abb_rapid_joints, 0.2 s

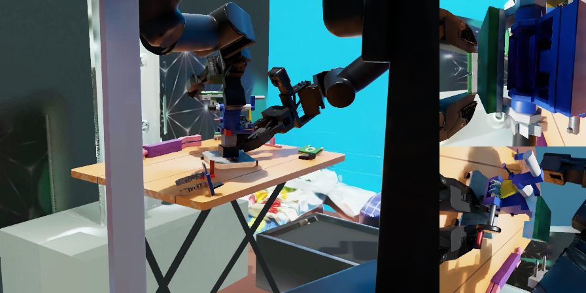R joints -35 -38 75 -65 -34 -23 40, 390 -36 35, 9 90 -42, 99 -10 0, 21. L joints -41 30 -71 -106 -111 -21 -54, 508 -27 153, 79 -27 -55, 33 94 1, 64. Camera -696 858 311, 78 -60 -20, -61 -79 0
T_ROB_R: MoveAbsJ [-35.1,-38.5,74.8,-65.1,-34.2,-22.8,39.8], vmax, fine, tool0;
T_ROB_R: g_MoveTo 21.2;
T_ROB_L: MoveAbsJ [-40.7,30.3,-71.4,-105.6,-111.1,-21.3,-54.1], vmax, fine, tool0;
T_ROB_L: g_MoveTo 64.0;

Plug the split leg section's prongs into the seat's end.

T_ROB_R: g_MoveTo 20.2;
T_ROB_L: MoveAbsJ [-40.5,29.7,-72.1,-104.9,-112.4,-20.8,-53.1], vmax, fine, tool0;
T_ROB_L: g_MoveTo 23.5;
